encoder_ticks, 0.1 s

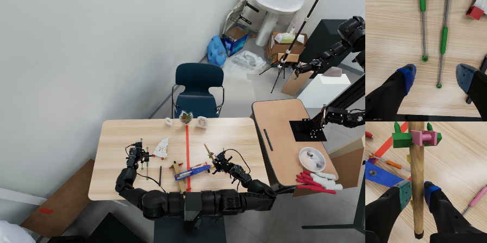R joints 11 68 -48 98 55 10 -12, 284 -180 134, 55 47 -69, 62 -78 -4, 13. L joints -39 -48 47 63 -63 10 70, 320 292 93, 10 1 -99, 7 -100 0, 49. Camera -97 46 1329, 49 -3 -87, -4 -100 1
2169,2822,1508,3167,2678,2164,1906,13,1599,1502,2582,2769,1334,2160,2845,49

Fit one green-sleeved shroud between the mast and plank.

2158,2820,1501,3142,2632,2246,2003,0,1599,1502,2582,2769,1334,2160,2845,49
